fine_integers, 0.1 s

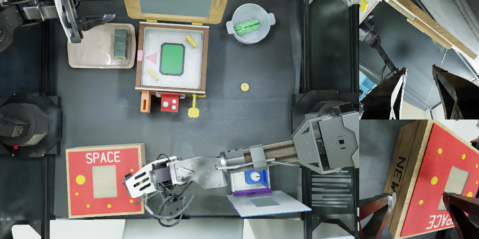R -148 109 135, -21 49 -85, -32 78 53, 64. L 270 158 278, 8 -100 -2, 76 5 65, 35. Camera -10 6 886, 3 -2 -100, -1 -100 2
-14837,10942,13517,5658,-28586,-8221,6357,27004,15823,27756,14464,7356,-6042,3458

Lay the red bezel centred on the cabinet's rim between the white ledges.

-14957,10733,13243,5772,-28591,-8117,6420,28946,16493,27473,11974,10143,-8106,3518
